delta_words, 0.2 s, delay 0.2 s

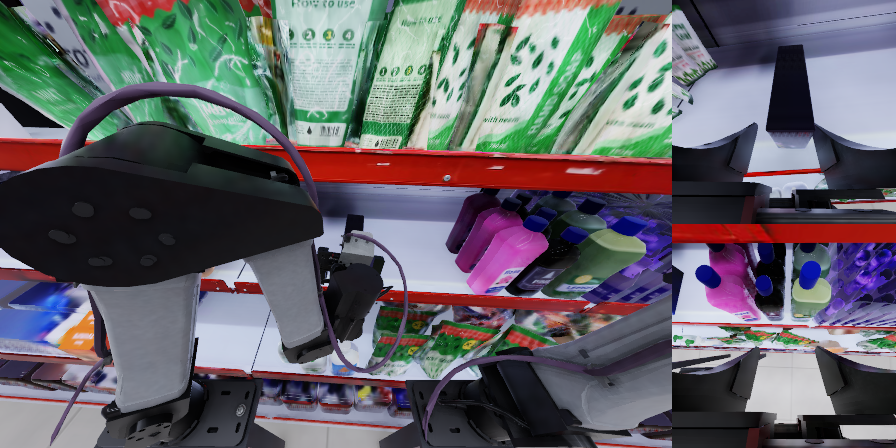R 516 203 159, 0 56 83, 100 1 0, 87. L 33 373 320, 9 12 99, 99 9 -11, 87. Camera 417, 1 61 79, 100 -1 0

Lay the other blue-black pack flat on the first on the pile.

R right 0 L right 10 down 10 away 4 tipaway 1 cw 2 tipright 5 close 15
